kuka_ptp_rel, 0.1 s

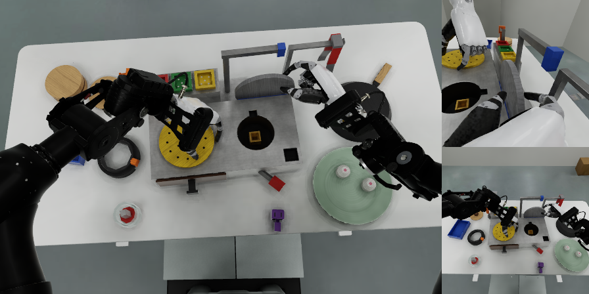R joints 70 -28 -28 71 -10 -30 32, 525 -136 123, 27 92 -28, 96 -25 12, 26, tips -1 125 193, 0 171 211, -15 120 159, -37 126 155, -58 132 150. L joints -85 16 9 -57 73 -38 -15, 392 42 85, -55 -14 -83, 65 -69 -32, 60, tips 4 91 199, 6 181 211, 18 115 159, 40 119 155, 62 123 151. Camera 146 -8 861, 30 2 -95, -5 -100 -4

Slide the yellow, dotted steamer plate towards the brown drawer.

R: GRIP(31.9)
L: PTP_REL {A1 0.12, A2 0.98, A3 0.31, A4 -0.32, A5 0.60, A6 0.26, A7 -0.90}
L: GRIP(57.9)
